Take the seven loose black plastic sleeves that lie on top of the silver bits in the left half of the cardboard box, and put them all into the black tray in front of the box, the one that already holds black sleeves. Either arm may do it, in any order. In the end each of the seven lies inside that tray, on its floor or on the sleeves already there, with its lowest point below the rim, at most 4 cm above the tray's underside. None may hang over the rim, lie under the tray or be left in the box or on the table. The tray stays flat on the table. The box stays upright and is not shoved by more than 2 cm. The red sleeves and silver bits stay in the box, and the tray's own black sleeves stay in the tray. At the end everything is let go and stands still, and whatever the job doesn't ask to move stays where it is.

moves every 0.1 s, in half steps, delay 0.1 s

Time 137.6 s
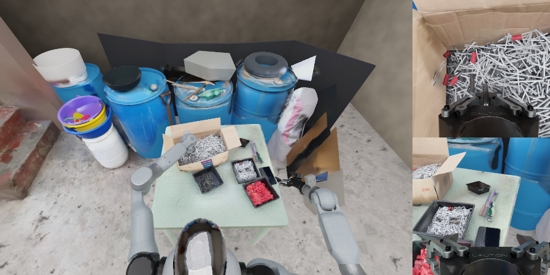C549 R615749395475558577594498533102e633710246 L468775453491592538598501520008e422697352

L560406436512500501493
L582432415514504503493
L583450405514504503493
L590478394512506503493
L590488396510504501493
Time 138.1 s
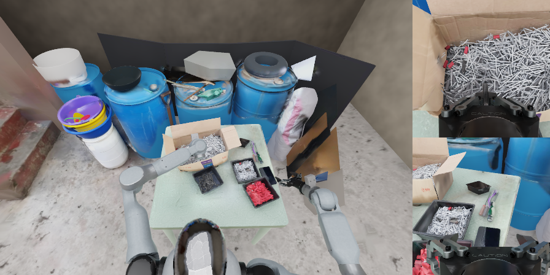C549 R615749395475558577594498533102e633710246 L482757435487587548597501523008e416689349

L588514397504504500493
L587528403
L570562418e539498512
L556586434e541508512
L530594457
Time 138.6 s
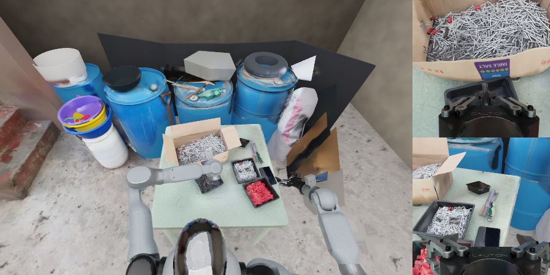C549 R615749395475558577594498533102e633710246 L501767412488585551597500523008e423689351

L523592473
L513576485
L511562491
L510540497
L508528495e514502503
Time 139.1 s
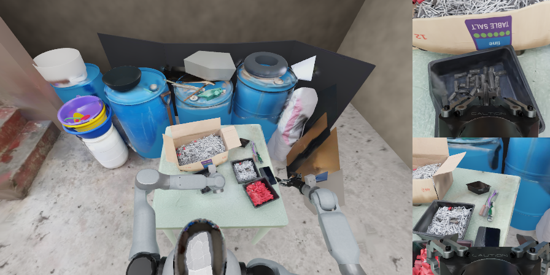C549 R615749395475558577594498533102e633710246 L504787406488585551597501522008e428698353

L506510499502502500516e510494501
L504500502502502500516
L506496501502500500513
L506496501
L506496501
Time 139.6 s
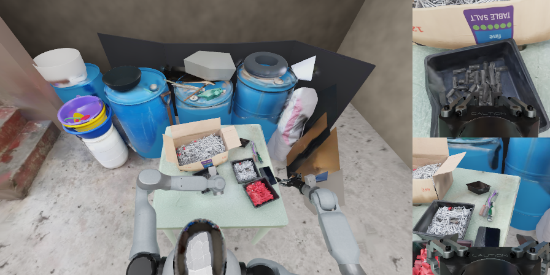C549 R615749395475558577594498533102e633710246 L504790405488585551597501522022e429698354

L504496502
L504496502
L504496502
L504496502
L502498502
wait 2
L500478502
L496456504
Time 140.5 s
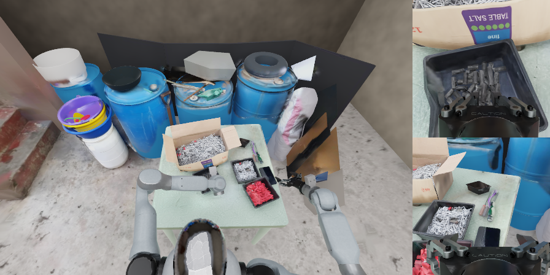C549 R615749395475558577594498533102e633710246 L505789406488585551598501522022e429697353

L493422509
L489404511
L479390528
L468392537
L446412562
